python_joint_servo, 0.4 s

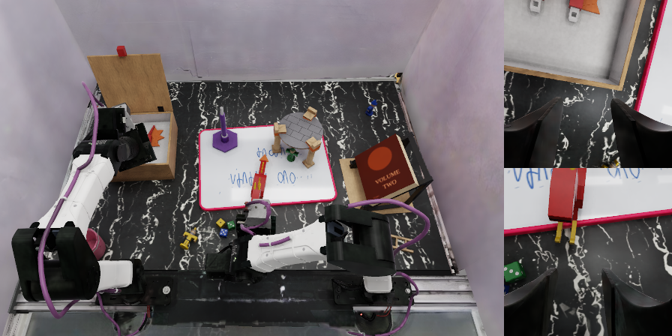R joints 87 109 65 -54 66 95, 162 -13 74, 91 -12 -40, -10 -99 8, 45. L joints 2 75 56 -33 0 -18, 327 306 145, 62 2 -79, 27 -94 19, 51. Camera -168 12 930, 51 -1 -86, 0 -100 1
right.servo_j([1.513, 1.904, 1.128, -0.937, 1.150, 1.651])
right.gripper.move(0.045)
left.servo_j([0.032, 1.305, 0.974, -0.570, -0.008, -0.308])
left.gripper.move(0.051)

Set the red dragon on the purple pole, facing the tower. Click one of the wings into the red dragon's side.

right.servo_j([1.437, 2.048, 1.244, -0.982, 1.387, 1.809])
right.gripper.move(0.046)
left.servo_j([0.072, 1.626, 1.229, -0.588, 0.022, -0.103])
